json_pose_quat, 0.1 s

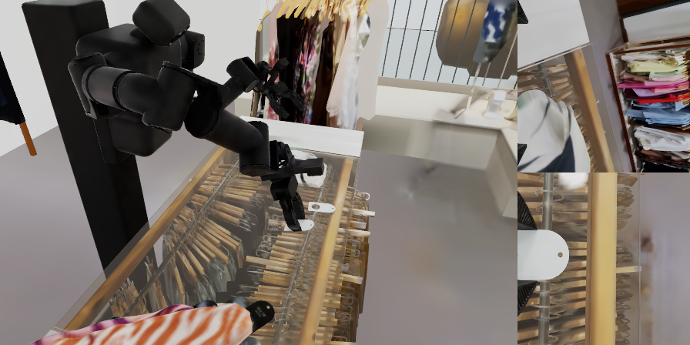R 511 -97 38, 34 5 -94, 1 -100 -5, 49. L 382 431 147, 76 -33 -56, -39 -92 1, 103. Camera 660 -958 759, -26 81 -53, 95 30 0
{"right": {"position": [0.511, -0.097, 0.038], "rotation": [0.026, -0.985, -0.003, -0.172], "gripper": 0.049}, "left": {"position": [0.382, 0.431, 0.147], "rotation": [0.098, 0.866, -0.175, 0.458], "gripper": 0.103}}

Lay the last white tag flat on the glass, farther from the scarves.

{"right": {"position": [0.550, -0.159, 0.043], "rotation": [0.013, -0.985, -0.001, -0.172], "gripper": 0.043}}
